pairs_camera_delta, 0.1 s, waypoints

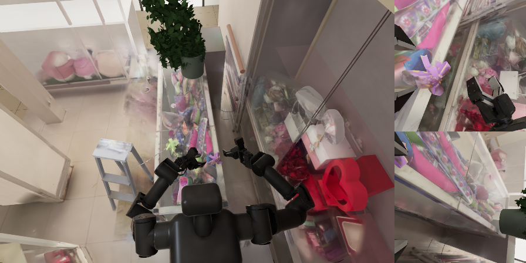R 215 97 1375, -41 -33 85, 87 -43 25, 107. L 30 181 1330, 71 -7 71, 54 71 -46, 53. Camera 1312, -3 -54 -84

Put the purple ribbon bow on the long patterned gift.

R: position x=-38 y=+45 z=-7 rotation rx=-4.1 ry=+8.5 rz=+8.8 grip=-17 | L: position x=-90 y=+47 z=-29 rotation rx=+0.1 ry=-12.2 rz=-21.6 grip=+33
